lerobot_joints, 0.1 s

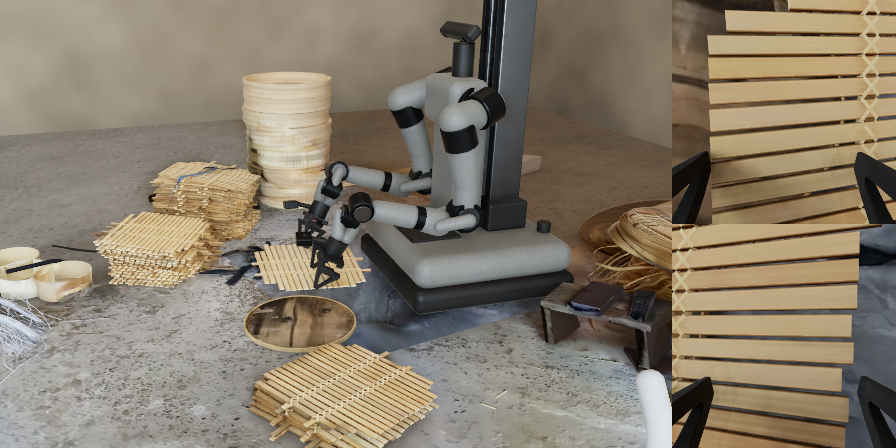R joints 25 7 4 -131 16 77 2, 445 -175 122, 49 17 -86, -4 -97 -22, 90. L joints 18 4 -10 -122 11 75 3, 473 75 125, 45 -27 -85, -15 -96 22, 90. Torso joints 11. Base. Camera 908 1758 908, -26 -90 -34, -96 28 0
{"right_j1.pos": 25.2, "right_j2.pos": 6.7, "right_j3.pos": 4.1, "right_j4.pos": -131.0, "right_j5.pos": 15.8, "right_j6.pos": 76.8, "right_j7.pos": 1.5, "right_grip.pos": 100, "left_j1.pos": 18.3, "left_j2.pos": 3.6, "left_j3.pos": -10.5, "left_j4.pos": -122.1, "left_j5.pos": 10.8, "left_j6.pos": 75.5, "left_j7.pos": 2.8, "left_grip.pos": 100, "t1.pos": 10.9, "forward.pos": 0.0, "left.pos": 0.0, "turn_left.pos": 0.0}

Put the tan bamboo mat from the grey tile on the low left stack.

{"right_j1.pos": 25.2, "right_j2.pos": 6.6, "right_j3.pos": 4.1, "right_j4.pos": -131.0, "right_j5.pos": 15.8, "right_j6.pos": 76.8, "right_j7.pos": 1.5, "right_grip.pos": 99, "left_j1.pos": 18.3, "left_j2.pos": 3.6, "left_j3.pos": -10.5, "left_j4.pos": -122.1, "left_j5.pos": 10.8, "left_j6.pos": 75.5, "left_j7.pos": 2.8, "left_grip.pos": 99, "t1.pos": 10.9, "forward.pos": 6.8, "left.pos": 3.4, "turn_left.pos": 1.1}
